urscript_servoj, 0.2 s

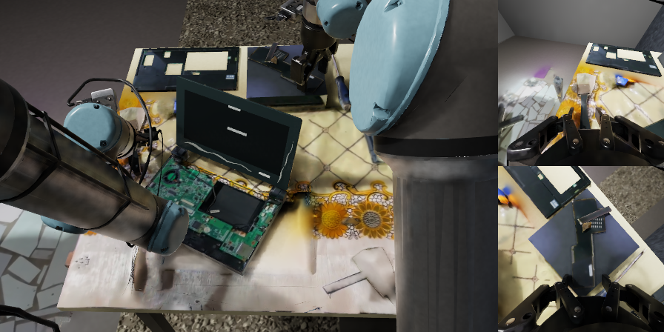R joints 96 -46 73 -118 -88 -224, 733 -79 48, 2 3 -100, 76 -64 0, 74. L joints 68 -65 137 -190 -69 147, 560 322 25, 55 16 -82, 28 -96 0, 50. Camera 1 4 716, 59 7 -81, 4 -100 -6
servoj([1.6776, -0.8087, 1.2694, -2.0609, -1.5433, -3.9029]) # right
rq_move(40) # right
servoj([1.1924, -1.1372, 2.3838, -3.3209, -1.2032, 2.5738]) # left
rq_move(110) # left

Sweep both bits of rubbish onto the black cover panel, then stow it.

servoj([1.6776, -0.8159, 1.2631, -2.0479, -1.5433, -3.9029]) # right
rq_move(41) # right
servoj([1.1844, -1.1619, 2.3979, -3.3097, -1.1994, 2.5661]) # left
